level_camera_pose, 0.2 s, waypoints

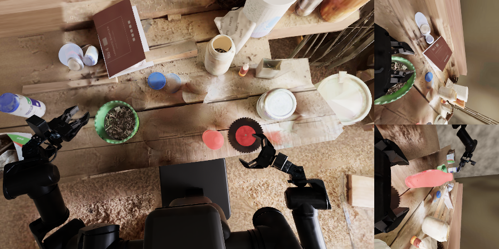R 202 775 -37, -81 39 44, 49 1 87, 106. L -454 717 98, 40 53 75, 88 0 -47, 46. Camera 940, -4 100 7, 100 4 0
R551694241419539544549501587106 L387679274540553575588500453046

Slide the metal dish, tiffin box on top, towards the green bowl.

R562696247423544547552501585101 L387679275539554574589500453046
